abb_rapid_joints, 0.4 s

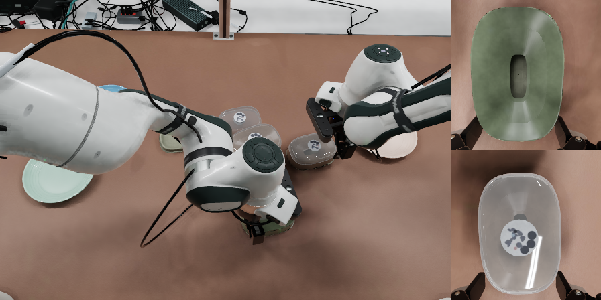R joints 6 23 17 -131 -13 152 -71, 479 -312 30, 0 0 -100, 97 25 0, 88. L joints -46 41 -24 -105 25 141 -7, 252 -65 16, 1 -1 -100, -97 -23 0, 88. Camera 0 0 802, 51 0 -86, 1 -100 1
T_ROB_R: MoveAbsJ [5.8,22.9,16.9,-131.5,-13.2,152.4,-71.3], vmax, fine, tool0;
T_ROB_R: g_MoveTo 87.8;
T_ROB_L: MoveAbsJ [-45.7,41.4,-23.7,-104.6,24.5,140.5,-6.9], vmax, fine, tool0;
T_ROB_L: g_MoveTo 88.4;

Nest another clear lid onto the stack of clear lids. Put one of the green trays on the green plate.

T_ROB_R: MoveAbsJ [5.6,22.6,17.1,-131.5,-12.8,152.2,-71.8], vmax, fine, tool0;
T_ROB_R: g_MoveTo 88.4;
T_ROB_L: MoveAbsJ [-45.7,41.7,-23.8,-104.2,24.4,139.8,-6.8], vmax, fine, tool0;
